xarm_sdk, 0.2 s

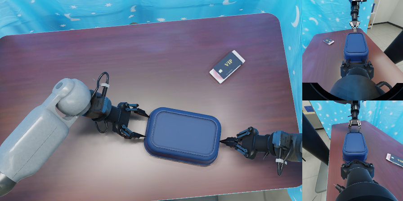R 256 -221 54, 16 68 -71, 97 -24 -1, 2. L 321 14 56, -20 -68 -71, -96 27 1, 62. Camera 152 7 1222, 21 -1 -98, -7 -100 0
right.set_servo_cartesian([256.1, -220.8, 53.8, -179.1, -44.4, 75.4])
right.set_gripper_position(18)
left.set_servo_cartesian([321.3, 14.1, 56.3, 179.0, -44.9, -104.9])
left.set_gripper_position(592)

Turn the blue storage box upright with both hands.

right.set_servo_cartesian([264.6, -204.7, 90.4, -180.8, -47.5, 76.0])
right.set_gripper_position(26)
left.set_servo_cartesian([314.0, -0.6, 86.7, 180.1, -47.2, -106.6])
left.set_gripper_position(587)
